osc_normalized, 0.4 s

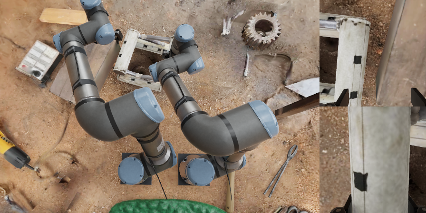R 561 -43 137, 5 10 -99, 10 99 10, 71. L 629 286 221, 0 0 -100, 15 99 0, 87. Camera 64 6 1257, 22 2 -98, 1 -100 -2

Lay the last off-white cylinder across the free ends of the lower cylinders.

[0.015, 0.106, 0.019, 0.023, 0.018, -0.104, 0.29, 0.000, 0.000, 0.000, 0.000, 0.000, 0.000, -1.00]
